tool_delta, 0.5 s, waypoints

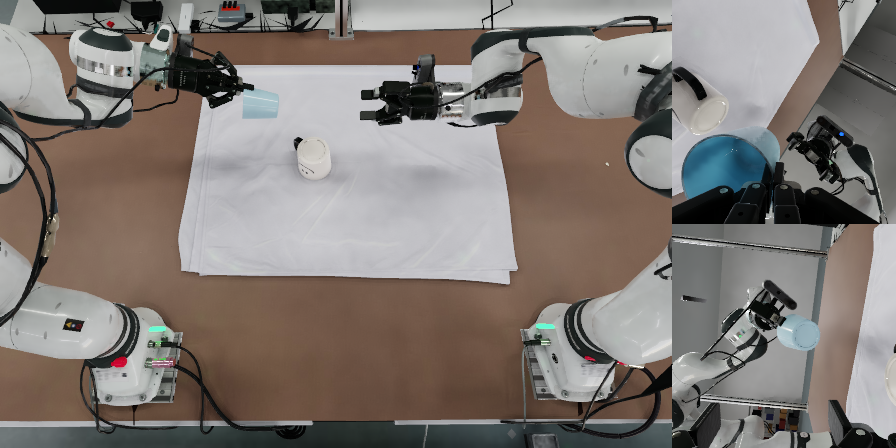R 47 761 582, -100 2 -3, 2 99 13, 89. L -214 762 635, 94 35 -1, 31 -81 50, 5. Camera 1035, -1 93 36, 100 1 0

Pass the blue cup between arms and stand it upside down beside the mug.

R516515546503500515499 L457536592476484501495
